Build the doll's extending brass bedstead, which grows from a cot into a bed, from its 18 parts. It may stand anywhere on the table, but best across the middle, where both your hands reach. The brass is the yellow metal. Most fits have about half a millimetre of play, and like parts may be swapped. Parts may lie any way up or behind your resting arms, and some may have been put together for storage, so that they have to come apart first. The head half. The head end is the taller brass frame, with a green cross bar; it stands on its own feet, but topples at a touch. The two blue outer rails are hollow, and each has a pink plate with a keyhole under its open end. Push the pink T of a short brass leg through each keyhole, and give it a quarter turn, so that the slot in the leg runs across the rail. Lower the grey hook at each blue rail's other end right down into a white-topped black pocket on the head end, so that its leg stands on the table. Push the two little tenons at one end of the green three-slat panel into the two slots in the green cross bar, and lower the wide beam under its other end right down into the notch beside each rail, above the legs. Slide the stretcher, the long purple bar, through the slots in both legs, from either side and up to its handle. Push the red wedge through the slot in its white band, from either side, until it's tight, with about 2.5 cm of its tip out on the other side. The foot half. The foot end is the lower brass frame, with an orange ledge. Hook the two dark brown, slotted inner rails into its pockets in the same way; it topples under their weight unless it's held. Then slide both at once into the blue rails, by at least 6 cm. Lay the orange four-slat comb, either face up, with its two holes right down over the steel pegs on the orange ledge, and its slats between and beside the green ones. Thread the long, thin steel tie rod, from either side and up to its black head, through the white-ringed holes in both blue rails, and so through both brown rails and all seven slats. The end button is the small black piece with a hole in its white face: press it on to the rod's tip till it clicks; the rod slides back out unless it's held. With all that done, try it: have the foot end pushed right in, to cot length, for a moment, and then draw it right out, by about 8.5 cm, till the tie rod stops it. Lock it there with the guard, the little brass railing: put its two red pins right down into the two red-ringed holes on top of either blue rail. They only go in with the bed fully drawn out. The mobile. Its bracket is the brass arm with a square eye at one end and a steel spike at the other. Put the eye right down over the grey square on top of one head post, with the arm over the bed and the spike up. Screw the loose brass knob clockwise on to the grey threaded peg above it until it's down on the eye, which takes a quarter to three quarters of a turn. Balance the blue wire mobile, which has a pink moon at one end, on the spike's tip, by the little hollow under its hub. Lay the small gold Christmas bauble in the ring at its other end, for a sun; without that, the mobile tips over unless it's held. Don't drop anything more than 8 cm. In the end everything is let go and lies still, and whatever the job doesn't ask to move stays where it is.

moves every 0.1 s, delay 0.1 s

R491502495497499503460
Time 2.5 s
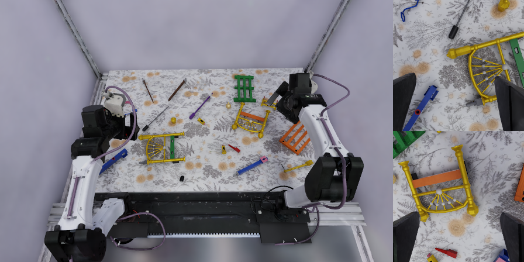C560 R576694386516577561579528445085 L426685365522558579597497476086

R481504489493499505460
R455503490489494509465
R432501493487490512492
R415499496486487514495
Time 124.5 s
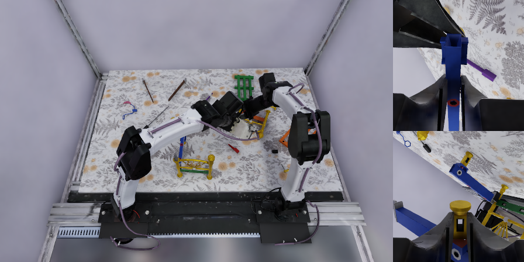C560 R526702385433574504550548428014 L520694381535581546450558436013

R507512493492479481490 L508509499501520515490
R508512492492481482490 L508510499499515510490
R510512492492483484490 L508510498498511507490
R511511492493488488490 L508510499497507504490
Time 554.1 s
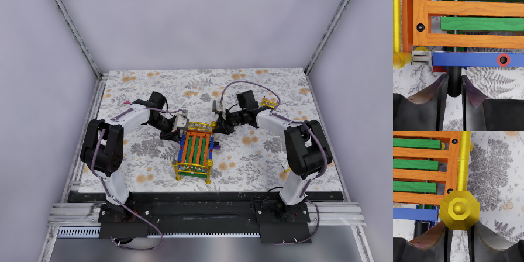C560 R510716376413549507508500600015 L473723370568573489486498401015

R497499496502502500490
R497499496
R497499497
R497499497
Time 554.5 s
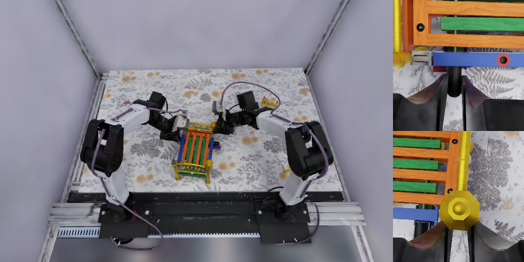C560 R510716376413549508508499600015 L473723370568573489486498401015

R497499497
R497499497
R497499498
R497499499
R497499499
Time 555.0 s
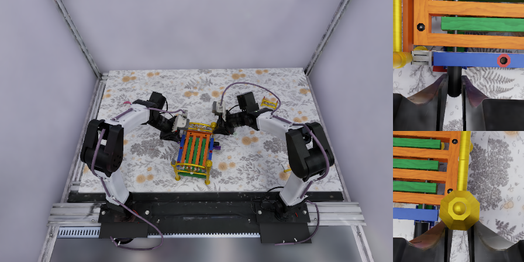C560 R510716375413549509509499600015 L473723370568573488486497401015

R497499499
R497499499
R497499499
R497499499
R497499500
R497499499
R497499499
R497499499
R497499500
R497499499
R497499501
R498499502
R499499507
R500499512
R502499518
R503498524
R504499531
R505499536
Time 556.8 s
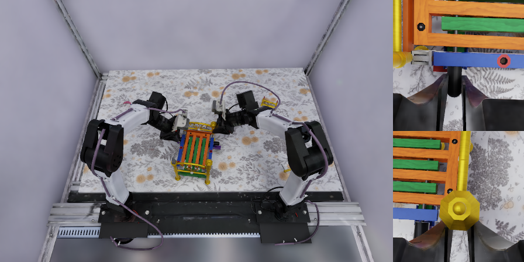C560 R510716377413550505507502600015 L473722370568573490488497401015

R506499540504502501490
R507498544505503501490 L500500498
R508498547505504500490 L500501496
R509498551506504500490 L500501494
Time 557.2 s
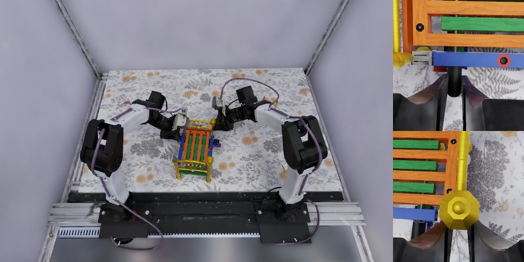C560 R510716381413548502505505600015 L473722372569572493489500401015

R510499552507505499490 L500501492498503501490
R512499550508506499490 L500502488497504501490
R513499547509506498490 L500502484495504501490
R513499547509507498490 L500502482494504502490
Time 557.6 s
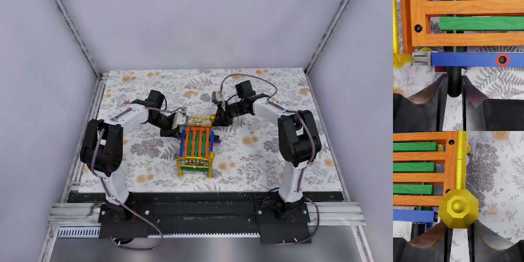C560 R510716385412548499503507600015 L473722375569572496490503401015

R514499547509507498490 L500503482494504502490
R514499547510508498490 L500502482494504501490
R514499548510508498490 L500502482494504501490
R513499548510508498490 L499502482494504501490
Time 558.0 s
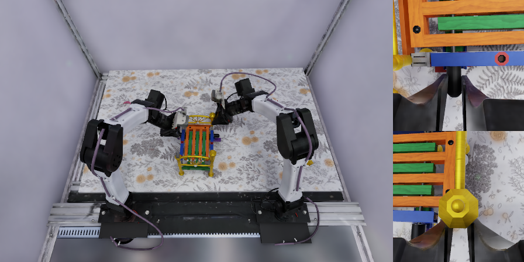C560 R509715387412548498502508600015 L473722375569572496490504401015

R514499548510508498490 L499502482494504502490
R514500547511508498490 L499503482493503502490
R515500545511508497490 L499503482492503502490
R515500544511509497490 L499503482492502502490
